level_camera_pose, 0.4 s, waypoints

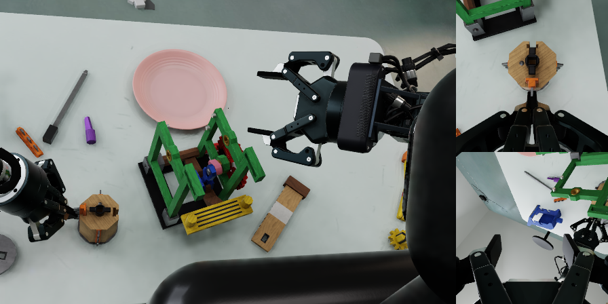R 188 531 370, -66 63 40, -4 51 -86, 72. L -46 794 286, 50 86 6, 10 2 -100, 2. Camera 857, 23 85 47, 96 -27 0
R547633343434563540496551414072 L489699321550586506510502400002

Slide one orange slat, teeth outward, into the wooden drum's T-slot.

R547633343434564540496550413072 L488702321550587506510501400000
